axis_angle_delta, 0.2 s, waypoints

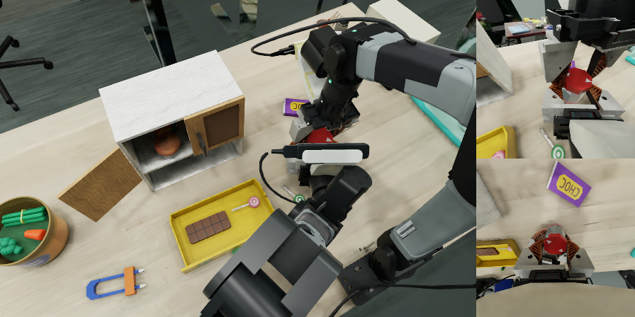R 295 -271 76, 0 0 -100, -13 -99 0, 63. L 299 -273 29, 83 -45 -33, -48 -88 0, 63. Camera 66 58 659, 41 -21 -89, -46 -89 0

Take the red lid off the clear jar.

right position: 0.0 0.1 0.0; rotation: 0.00 0.00 1.00 21.2; gripper: 4.8
left position: 0.0 0.0 0.0; rotation: -0.19 -0.95 0.23 0.1; gripper: 4.8
